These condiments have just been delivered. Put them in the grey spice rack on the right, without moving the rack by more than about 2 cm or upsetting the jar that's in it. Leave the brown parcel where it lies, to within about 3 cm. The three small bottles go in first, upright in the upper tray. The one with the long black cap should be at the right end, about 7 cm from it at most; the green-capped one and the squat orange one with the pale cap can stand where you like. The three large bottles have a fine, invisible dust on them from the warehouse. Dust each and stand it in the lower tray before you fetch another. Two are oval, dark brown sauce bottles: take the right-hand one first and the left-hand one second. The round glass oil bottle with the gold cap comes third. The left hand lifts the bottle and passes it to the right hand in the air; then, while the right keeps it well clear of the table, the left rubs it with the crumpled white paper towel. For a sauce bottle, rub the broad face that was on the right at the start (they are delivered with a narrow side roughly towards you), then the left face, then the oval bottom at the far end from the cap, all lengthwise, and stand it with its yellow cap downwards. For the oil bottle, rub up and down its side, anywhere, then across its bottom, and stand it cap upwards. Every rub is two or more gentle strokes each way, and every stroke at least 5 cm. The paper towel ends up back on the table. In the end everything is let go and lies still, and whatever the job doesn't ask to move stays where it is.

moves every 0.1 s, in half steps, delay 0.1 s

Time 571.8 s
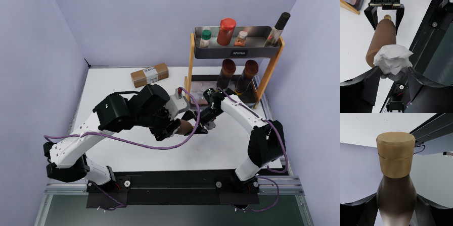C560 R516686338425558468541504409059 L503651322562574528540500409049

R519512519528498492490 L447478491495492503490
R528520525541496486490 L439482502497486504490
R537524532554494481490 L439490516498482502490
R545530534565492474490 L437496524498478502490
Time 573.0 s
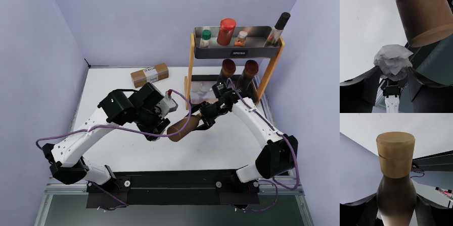C560 R525683345433575503549546426059 L487669328541589521557493418049

R568546566575500452490 L458518546507476497490
R572546569575502452490 L458518548509478497490
R571542573575502452490 L460520548508478499490
R572536579577504452490 L459522550508478499490
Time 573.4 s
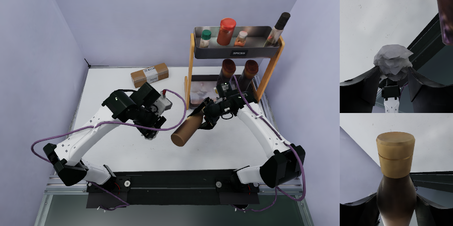C560 R530684347440578520556558442058 L482678332534592520565492425049

R573528585579506452490 L459524550508478501490
R574524589579508450490 L459524550508478501490
R574520593581508451490 L459528550508480503490
R575512598581510451490 L459532552507480505490
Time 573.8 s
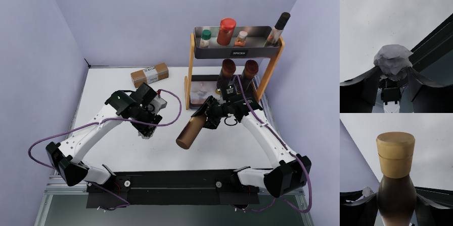C560 R534685350446576537564565460058 L478687337529594519572492432049

R575508600583512451490 L459536554507480505490
R576500602585514451490 L458540556505480507490
R578492606587516452490 L456542556505480509490
R577484608587516452490 L456540556505480509490
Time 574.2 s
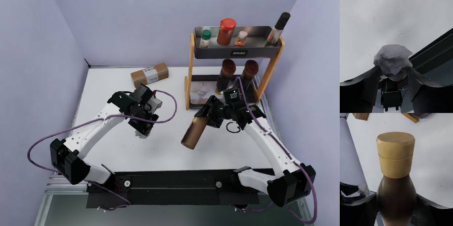C560 R538686353451571550572566478058 L473695341524595517578492438049

R577476612589518452490 L456542556507480509490
R579468612589520454490 L454542555506480511490
R579462612591524454490 L454542555506480511490
R581454611593526454490 L452542557506480513490
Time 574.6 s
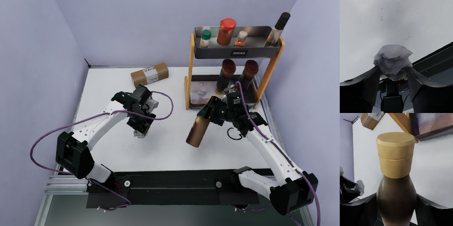C560 R542686358455560566580560500058 L469706346519597513583492446049

R581446611594526457490 L450544555508480513490
R581436611594528457490 L450544555508480513490
R583428611596530459490 L451546551508480513490
R582420607598532459490 L453546551508480513490
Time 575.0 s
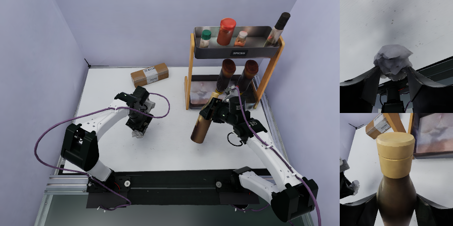C560 R546687363456547577585549519058 L465716350513599510588493452049

R582414603598532461490 L456548547508482511490
R578414590584536467490 L463526540511486510490
R579406588584536471490 L465522539513488510490
R574406577575538478490 L471506538513490508490
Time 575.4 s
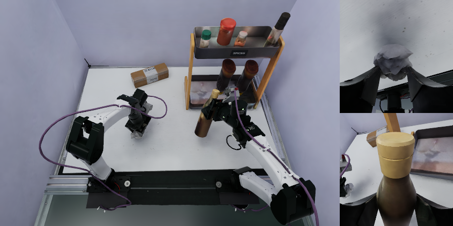C560 R548686368457534584588535531058 L462725352510599509590495456049

R575408573575538478490 L472512532513490508490
R572408567572538480490 L473516528511490508490
R570408564570538479490 L474516524511492508490
R571408560568538483490 L475512526511492508490
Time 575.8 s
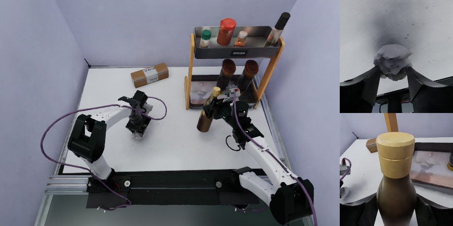C560 R550685371458526587589527536058 L462729353510599509590495457049

R571408558565538484490 L475506528511492506490
R570412554561540488490 L475498526511492506490
R570412554561540486490 L475496526511492508490
R570412554565538484490 L476498524511492508490
